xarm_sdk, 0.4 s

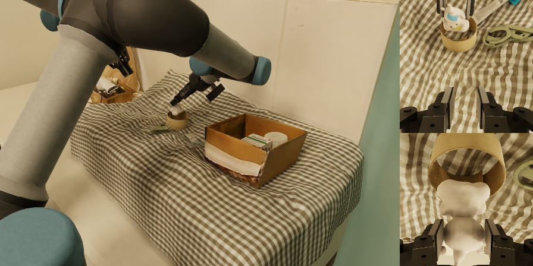R 631 243 246, -26 67 -70, -93 -37 -1, 38. L 527 401 341, 26 -51 -82, -89 -46 0, 22. Camera -44 -591 699, 60 64 -48, 73 -69 0
right.set_servo_cartesian([630.8, 243.2, 246.3, -179.4, 45.9, -67.6])
right.set_gripper_position(376)
left.set_servo_cartesian([527.4, 400.9, 341.2, -180.0, -35.1, -62.8])
left.set_gripper_position(217)

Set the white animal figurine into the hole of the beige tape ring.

right.set_servo_cartesian([630.5, 244.9, 203.3, -179.9, 46.0, -67.9])
right.set_gripper_position(0)
left.set_servo_cartesian([527.3, 400.9, 341.0, -180.0, -35.1, -62.8])
left.set_gripper_position(221)
